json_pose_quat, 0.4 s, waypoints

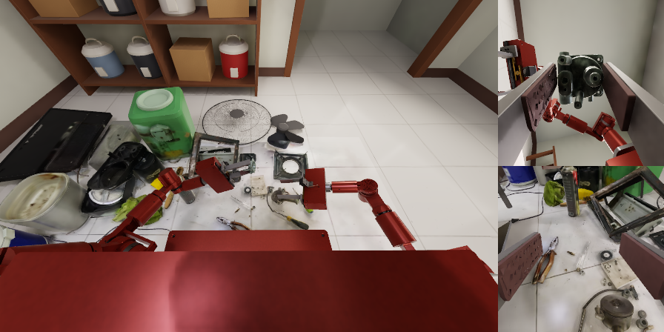R 452 -143 250, 20 89 -42, 97 -25 -7, 70. L 472 -3 382, 12 -94 32, 3 33 94, 39. Base. Camera 114 -2 884, 58 0 -81, 0 -100 0
{"right": {"position": [0.452, -0.143, 0.250], "rotation": [0.352, -0.677, -0.501, -0.408], "gripper": 0.070}, "left": {"position": [0.472, -0.003, 0.382], "rotation": [0.813, 0.580, 0.058, 0.021], "gripper": 0.039}, "base": [0.000, 0.000, 0.000]}

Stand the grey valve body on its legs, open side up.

{"right": {"position": [0.455, -0.120, 0.287], "rotation": [0.456, -0.566, -0.447, -0.521], "gripper": 0.071}, "left": {"position": [0.473, -0.003, 0.382], "gripper": 0.034}, "base": [0.000, 0.000, -0.001]}
